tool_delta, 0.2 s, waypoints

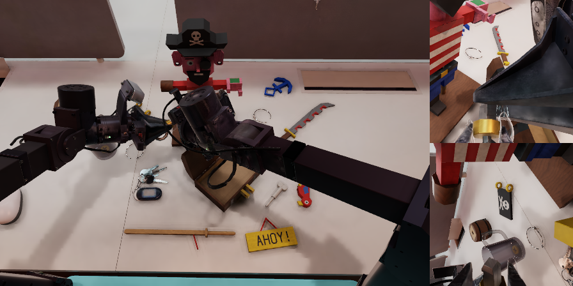R -87 502 387, -50 56 66, 37 83 -42, 25. L -117 509 377, 87 35 35, 47 -33 -82, 20. Camera 690, -1 84 54, 100 1 0

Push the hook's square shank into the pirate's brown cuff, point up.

R499501487500500500502 L500500500500500500480
